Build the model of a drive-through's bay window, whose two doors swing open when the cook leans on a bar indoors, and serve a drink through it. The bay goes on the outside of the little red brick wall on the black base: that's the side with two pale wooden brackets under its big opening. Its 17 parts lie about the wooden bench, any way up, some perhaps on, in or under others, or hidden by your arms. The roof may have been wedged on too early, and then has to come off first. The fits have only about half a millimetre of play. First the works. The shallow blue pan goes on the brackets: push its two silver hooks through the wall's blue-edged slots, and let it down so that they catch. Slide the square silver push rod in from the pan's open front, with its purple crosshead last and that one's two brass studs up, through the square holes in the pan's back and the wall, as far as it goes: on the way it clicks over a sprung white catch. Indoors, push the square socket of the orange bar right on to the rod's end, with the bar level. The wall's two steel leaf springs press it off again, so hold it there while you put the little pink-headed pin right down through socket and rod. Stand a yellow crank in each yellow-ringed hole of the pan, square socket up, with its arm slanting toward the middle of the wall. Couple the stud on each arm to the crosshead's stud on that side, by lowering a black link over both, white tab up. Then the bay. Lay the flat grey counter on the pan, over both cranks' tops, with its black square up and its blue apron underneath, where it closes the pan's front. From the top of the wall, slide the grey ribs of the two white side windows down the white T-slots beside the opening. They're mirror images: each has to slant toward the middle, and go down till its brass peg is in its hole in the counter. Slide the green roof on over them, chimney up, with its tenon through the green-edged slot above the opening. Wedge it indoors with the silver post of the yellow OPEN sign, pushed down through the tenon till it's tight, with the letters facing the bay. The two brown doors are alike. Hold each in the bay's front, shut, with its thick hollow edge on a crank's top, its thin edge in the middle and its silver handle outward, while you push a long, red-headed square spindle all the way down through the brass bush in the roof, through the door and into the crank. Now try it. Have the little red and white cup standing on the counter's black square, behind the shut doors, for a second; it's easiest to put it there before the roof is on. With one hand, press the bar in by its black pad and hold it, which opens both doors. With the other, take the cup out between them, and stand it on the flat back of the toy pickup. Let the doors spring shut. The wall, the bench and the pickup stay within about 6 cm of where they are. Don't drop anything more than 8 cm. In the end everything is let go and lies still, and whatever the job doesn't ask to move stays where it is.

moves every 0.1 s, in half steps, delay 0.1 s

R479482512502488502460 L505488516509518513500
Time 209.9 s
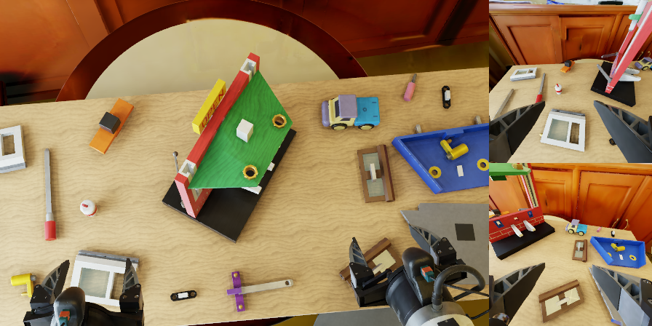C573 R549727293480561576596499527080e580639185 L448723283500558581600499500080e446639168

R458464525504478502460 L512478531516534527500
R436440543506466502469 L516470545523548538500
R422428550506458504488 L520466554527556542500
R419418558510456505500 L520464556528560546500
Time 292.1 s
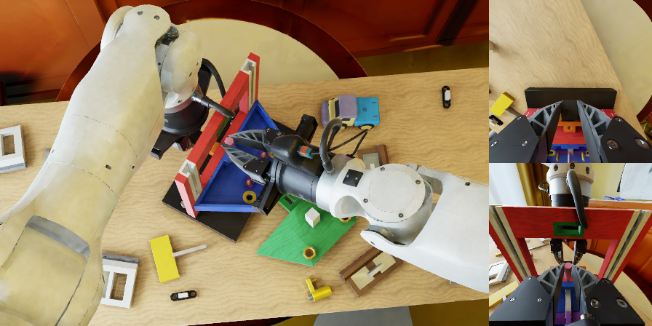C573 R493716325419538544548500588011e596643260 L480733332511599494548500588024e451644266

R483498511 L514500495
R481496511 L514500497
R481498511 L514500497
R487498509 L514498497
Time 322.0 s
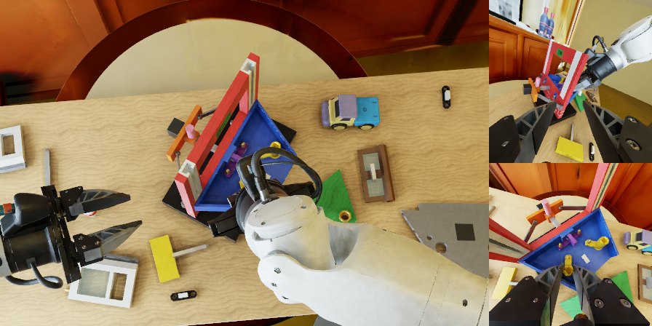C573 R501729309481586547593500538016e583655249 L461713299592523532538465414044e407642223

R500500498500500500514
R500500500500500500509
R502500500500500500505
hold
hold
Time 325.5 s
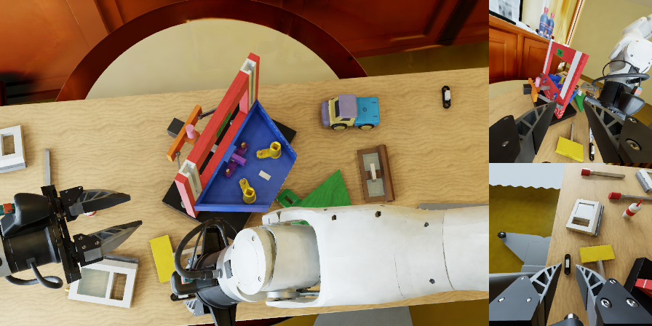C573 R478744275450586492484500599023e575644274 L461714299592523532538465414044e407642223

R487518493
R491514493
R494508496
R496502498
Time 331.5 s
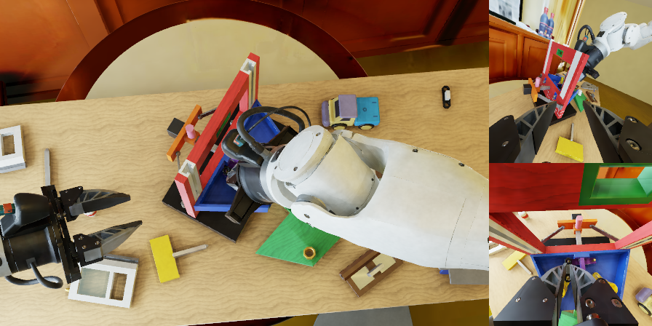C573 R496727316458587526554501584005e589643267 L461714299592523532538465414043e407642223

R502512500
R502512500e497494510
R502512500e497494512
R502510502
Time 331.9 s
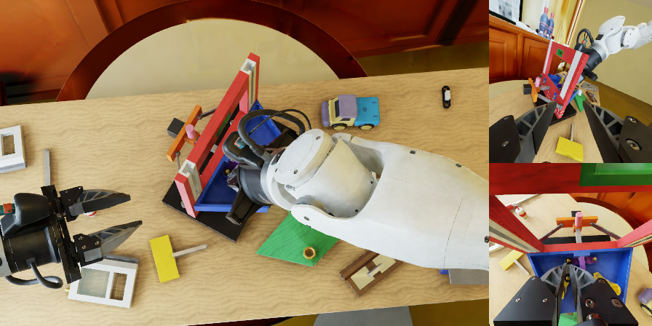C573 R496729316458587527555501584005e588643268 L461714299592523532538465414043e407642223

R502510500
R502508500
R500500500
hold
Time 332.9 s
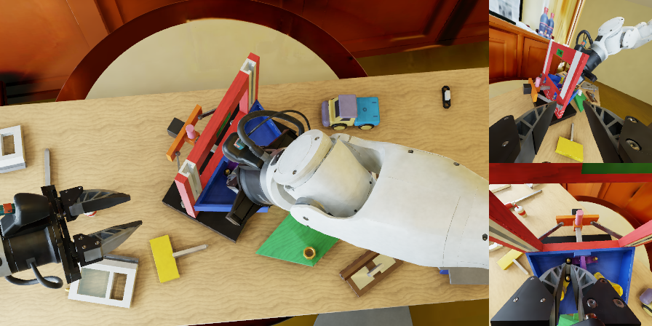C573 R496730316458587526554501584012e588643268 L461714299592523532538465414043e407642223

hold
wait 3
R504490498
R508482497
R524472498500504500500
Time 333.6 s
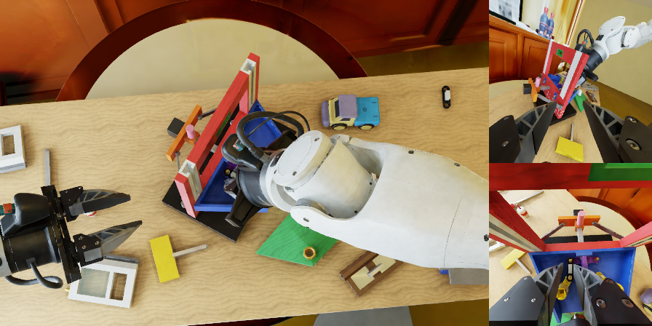C573 R496728315457587526554501584018e590642268 L461714299592523532538465414043e407642223

R534466497
R564478507500518502500
R591488519498532502500
R618508527496542500506
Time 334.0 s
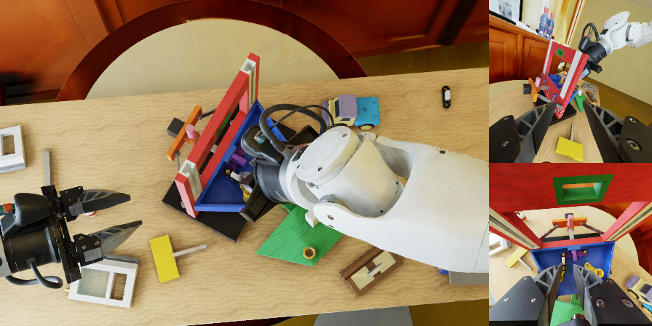C573 R507722317459586531564503577018e597639264 L461714299592523532538465414043e407642223

R624516534496546502506
R630526536496544500500
R629530540498542496500
R627530546498540496500
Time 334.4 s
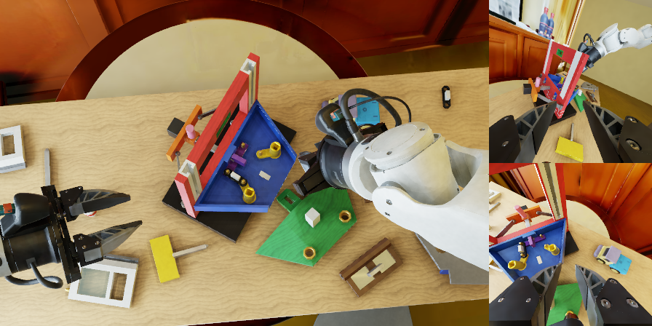C573 R530725326470586541585505552023e605636257 L461714299592523532538465414043e407642223

R623530546498538498500
R624530550498540496500e508502481
R623530548498540496500e501508482
R615534545498536496500
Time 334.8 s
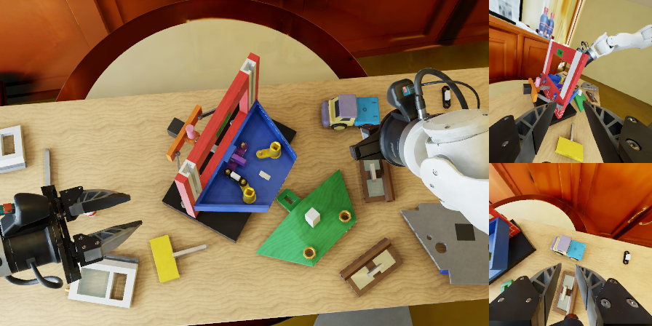C573 R554730337483586547596504527023e607635254 L461714299592523532538465414043e407642223

R610534549498534496500
R602528556502530496500
R594522560504526494500
R574518548502522494500
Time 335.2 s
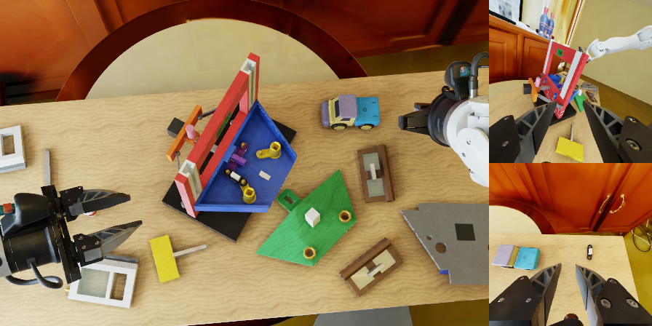C573 R576737346497587550600500505023e605637255 L461714299592523532538465414043e407642223

R557512543502518496500
R526506524502508500500
R507500511
R502498504
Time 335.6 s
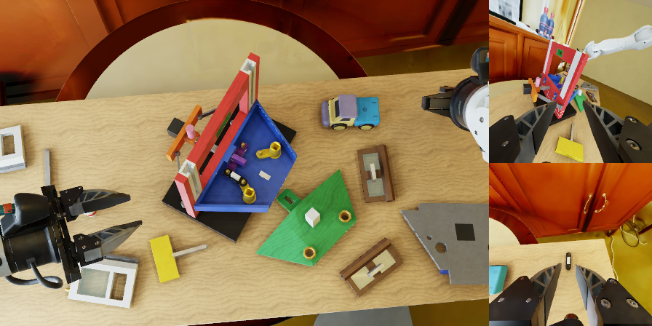C573 R583738351502586550600499498023e602638258 L461714299592523532538465414043e407642223

hold
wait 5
R500510504
R499518508
R497526512
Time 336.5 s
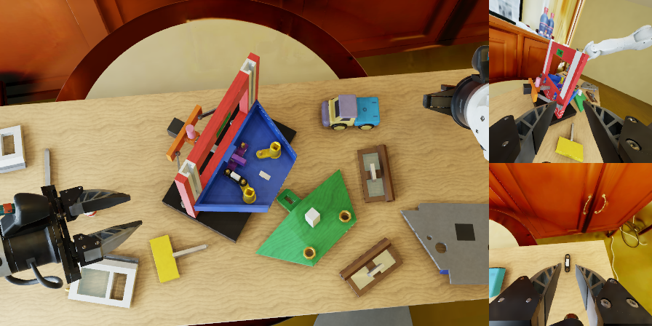C573 R584740352502586551600499498023e600639259 L461714299592523532538465414043e407642223

R495528514498500500500
R495526514
R495524514
R495518512
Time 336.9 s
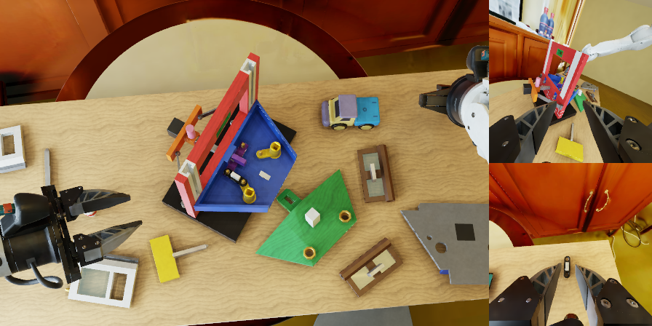C573 R584745355502587550600499498023e596641262 L461714299592523532538465414043e407642223

R495514508
R496506506
hold
R498502500500500500477
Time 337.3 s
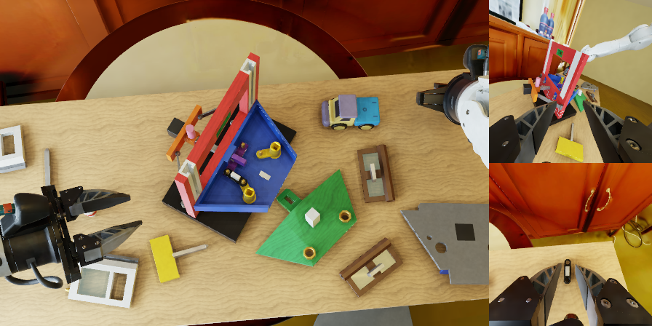C573 R584747356502586550600499497023e593642264 L461714299592523532538465414043e407642223

R498502498500500500477
R498502498500500500490
hold
R498502496
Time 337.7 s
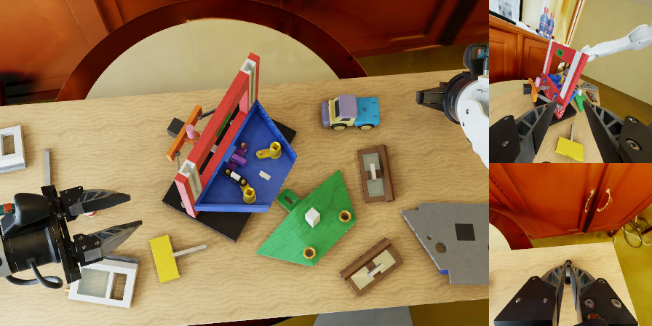C573 R584747357502586550600499497005e594642264 L461714299592523532538465414043e407642223

R498502496
R500494496
R500486498
R502478498
R502472496
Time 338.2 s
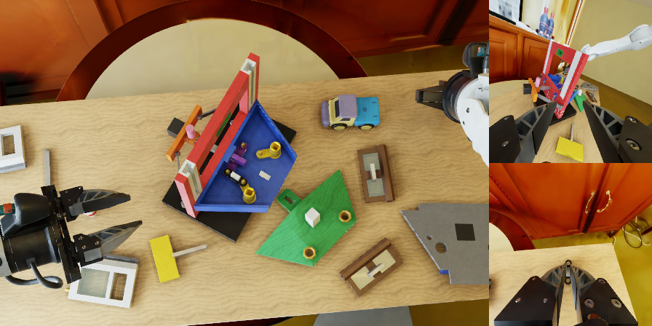C573 R583744357502586551600499497005e595641263 L461714299592523532538465414043e407642223

R504474496
R506478494
R504488494
R504498496
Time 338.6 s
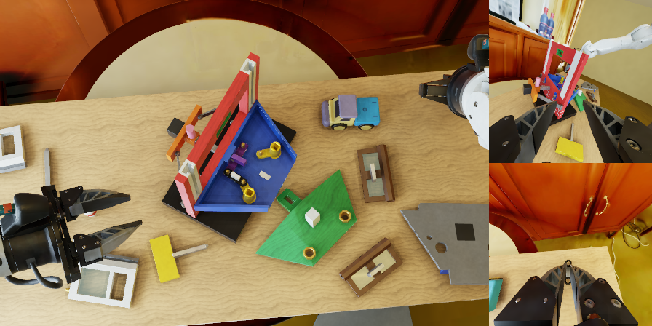C573 R583739357502586551600499497005e598639262 L461714299592523532538465414043e407642223

R502502496
R500502496
R500502496
R500502496
R500502496
R500502496
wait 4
R471490490498490500497
R441478481498478500497
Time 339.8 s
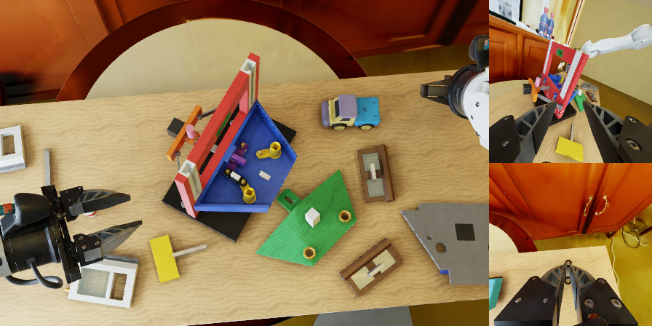C573 R581739355501587550600499500005e599639261 L461714299592523532538465414043e407642223

R412468473500468502497
R402464466498466500497
R393464461498460502497
R389462463500458502497
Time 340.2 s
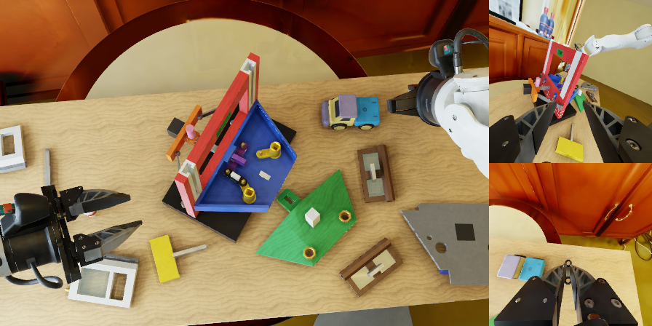C573 R561732348488587547597500525005e602637260 L461714299592523532538465414043e407642223

R389464463502456502497
R382464465502454504497e496502504
R385466463500454504497e489506509
R379466462500456506497
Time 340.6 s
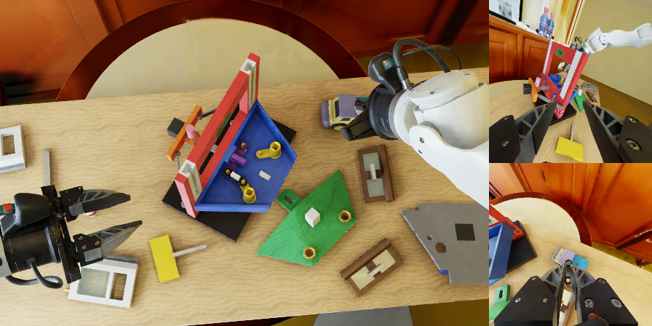C573 R538725340472587540584501555005e602636261 L461714299592523532538465414043e407642223

R379470460500454506497
R376468466502450506497
R380476468504450506497
R382480473506450506497
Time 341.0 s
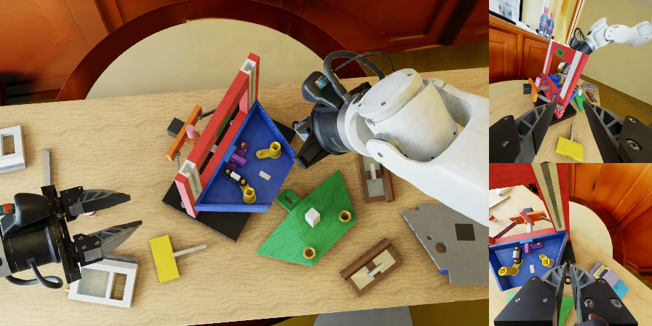C573 R514721330457586527559504580005e597636267 L461714299592523532538465414043e407642223

R415500483504462504497
R444512496502476504497
R474522500502490502496
R488522503
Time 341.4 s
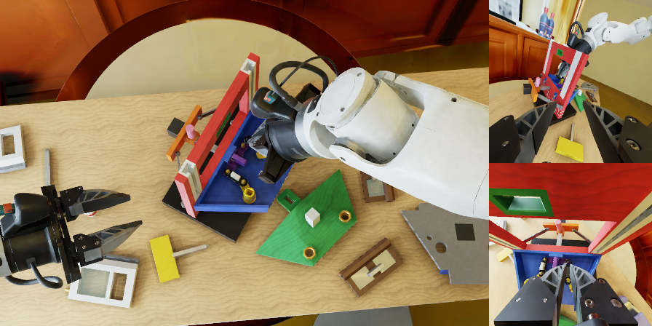C573 R502724327451585519542504590005e592637272 L461714299592523532538465414043e407642223

R496516502
R498506498
hold
hold
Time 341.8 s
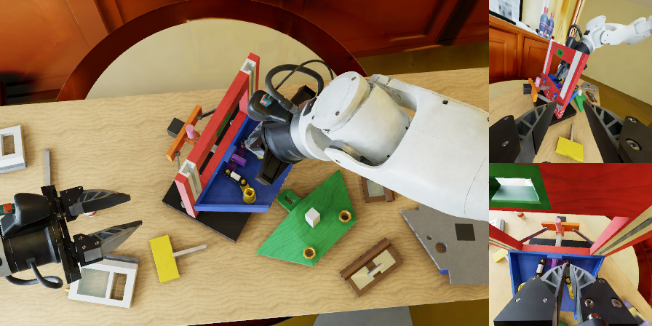C573 R502725328451585519543504590005e590638273 L461714299592523532538465414043e407642223

hold
R496502498
R496504496500498498496
R496506496
R498508500
R500510502
R500510502
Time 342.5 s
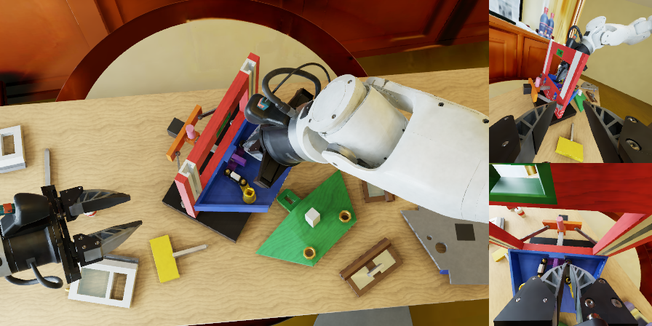C573 R502727327451585519542504591005e590638273 L461714299592523532538465414043e407642223

R498510500
R500512498
R500512498
R500512498
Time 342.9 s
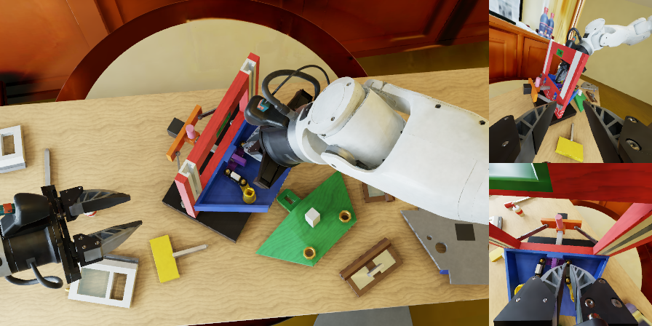C573 R502729327451585519542504591005e589638273 L461714299592523532538465414043e407642223

R500512498
R500510498
R500500500
hold
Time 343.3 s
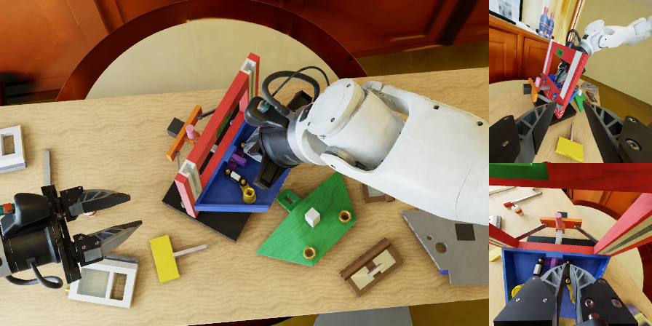C573 R501729327451585519542504591005e588639273 L461714299592523532538465414043e407642223

hold
hold
hold
R500502500500500500514
R500502500500500500514
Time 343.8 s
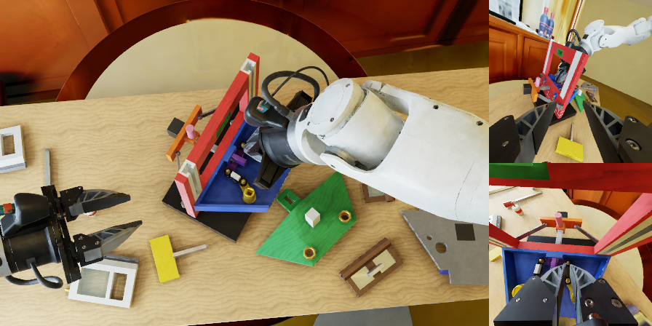C573 R501729327451585519542504591006e588639273 L461714299592523532538465414043e407642223

R500500500500500500510
hold
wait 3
R504492498 L497492508487492515500
R508482497 L493482515474484528500
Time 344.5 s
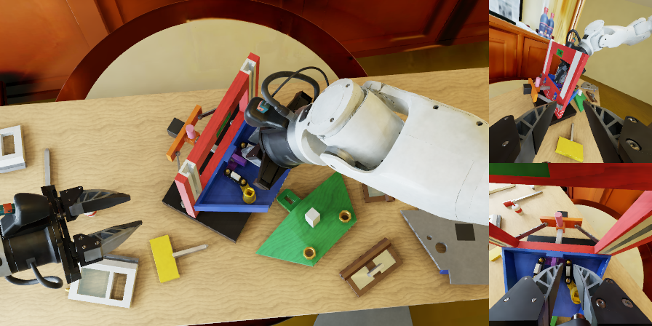C573 R501729327451585519541504591018e590638272 L461714301590528534543463418043e404638222

R525472494502502502500 L495466516469484538500
R535466489504506502500 L496462520462480543500
R565478467508516503500 L496456526462478545500
R584490446510524505500 L496454528462478545500
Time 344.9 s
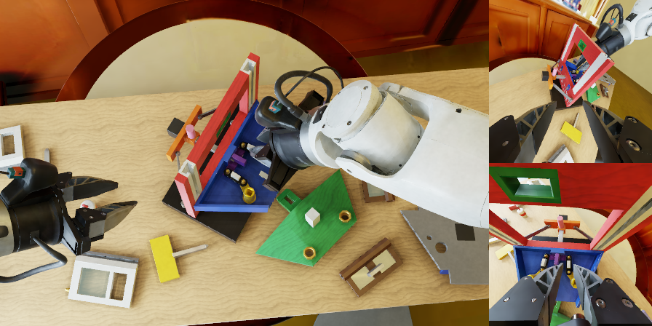C573 R507722325450583525546501589018e598635267 L458709304569565533568459439043e397629220

R606510422510532505540 L488476527462482547500
R615518415511538507540 L478500526464484549500
R620530405511540507540 L466544521466488549500
R622536405512540505528 L455578514466492549500
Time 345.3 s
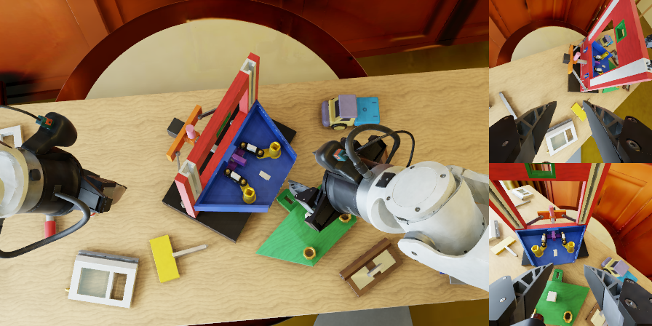C573 R527722312454575548568495573064e612630250 L453711308536592517587473459043e399629231

R618538403511540507516e536468423 L439598505464496551500
R614538403513540507505e524480430 L433596507464498553500e546460652
R612542399511540507500 L443576512472498544500
R612542401511540507500 L451556514481498535500
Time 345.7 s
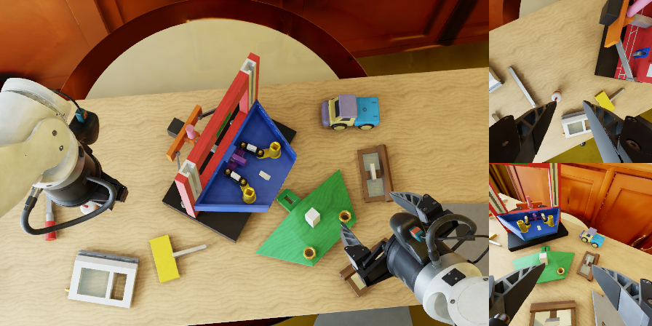C573 R549727297467563570587493548079e618626237 L442731308504600493594494467043e405625253

R612540409513542509500 L474530504488498519500
R605542410513542509500 L488506503497500508500e512480529
R599544420513542509500 L494498504e500474520
R592542427513540509500 L496498504
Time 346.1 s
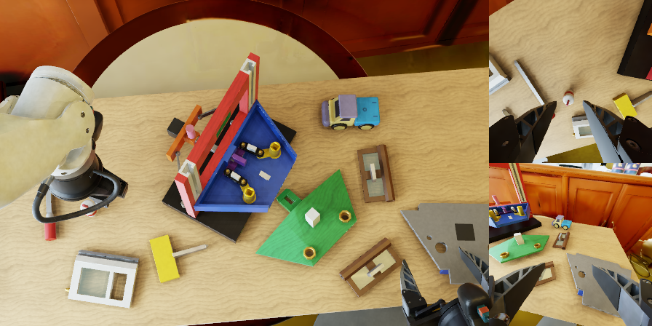C573 R570732284484553584598495522079e616628228 L439735308496599488595500468043e411624262

R573534444511534507500
R556528454509526507500e467530441
R526516476506514504500e479518458 Le503482514
R510512475498506500500 Le503482514
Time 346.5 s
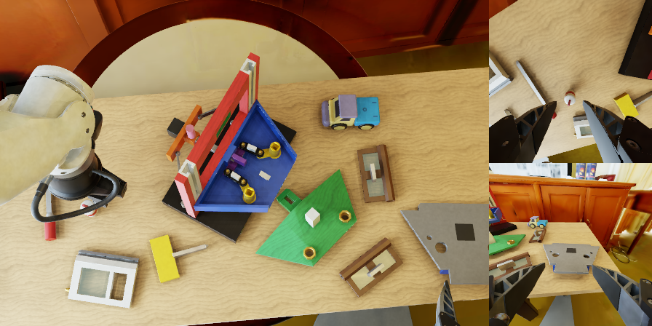C573 R584738274501544590600500499079e611634219 L439735308496599488595500469043e411622264

R498504494 L496498504
R502500500
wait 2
R503506510 L500508498498502498500
R502510520 L498516496
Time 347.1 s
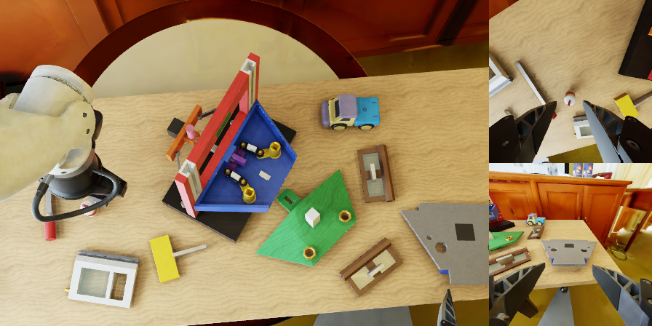C573 R584739274501545589600500499079e610635218 L439735308496599488595499467043e412620266

R500514530 L494520496
R499514532e485516491 L496522494e517494519
R500512530e483514485 L498522494e518490522
R503514516 L492518497
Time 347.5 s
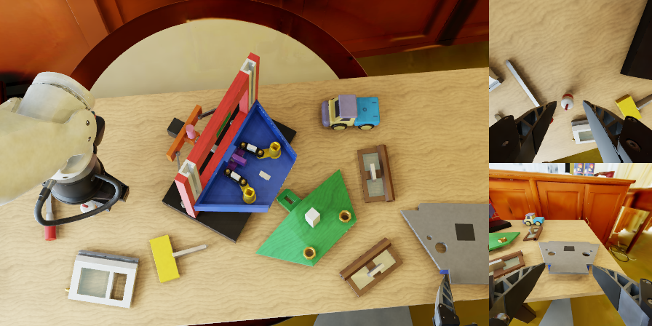C573 R584741281501544590600500499079e608637218 L439739307497599488594499467043e414621268

R499512508 L494520498
R501506514 L498522496
R499502510 L498520494
R500500506e489504481 L498518494e517498513
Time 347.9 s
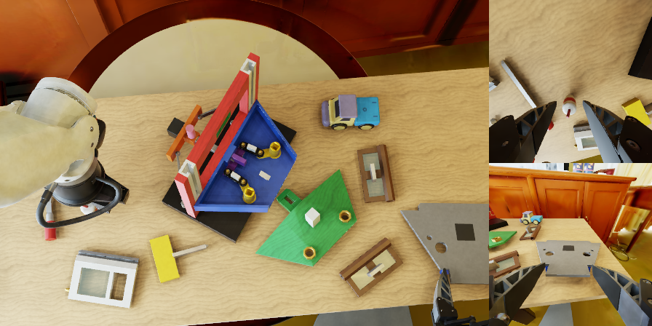C573 R584743282501545589600500499079e607638217 L439743307496599488594499467043e416621269

Re489504481 L498512496e513494513
R501504490 L494502502
R498504494500500500460 L496500502500500502460
R500502498502500500460 L500500500500502502460
